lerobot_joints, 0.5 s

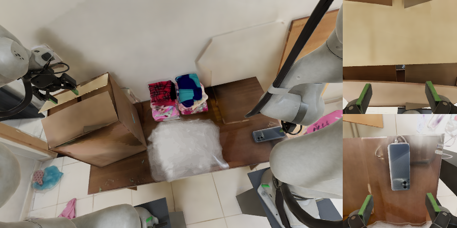R joints -26 11 1 -171 13 182 60, 260 -449 166, 0 0 -100, -99 11 0, 90. L joints 2 -3 12 -117 1 114 9, 523 431 490, -1 0 -100, 11 -99 0, 90. Camera -8 2 1003, 51 4 -86, -24 -95 -18
{"right_j1.pos": -26.1, "right_j2.pos": 10.8, "right_j3.pos": 1.3, "right_j4.pos": -170.8, "right_j5.pos": 12.7, "right_j6.pos": 181.9, "right_j7.pos": 60.2, "right_grip.pos": 99, "left_j1.pos": 2.2, "left_j2.pos": -2.5, "left_j3.pos": 11.7, "left_j4.pos": -117.3, "left_j5.pos": 0.6, "left_j6.pos": 114.4, "left_j7.pos": 8.8, "left_grip.pos": 100}

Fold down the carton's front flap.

{"right_j1.pos": -26.1, "right_j2.pos": 10.8, "right_j3.pos": 1.3, "right_j4.pos": -170.8, "right_j5.pos": 12.7, "right_j6.pos": 181.9, "right_j7.pos": 60.2, "right_grip.pos": 99, "left_j1.pos": 2.3, "left_j2.pos": 0.2, "left_j3.pos": 11.7, "left_j4.pos": -121.4, "left_j5.pos": -0.1, "left_j6.pos": 121.3, "left_j7.pos": 9.2, "left_grip.pos": 100}
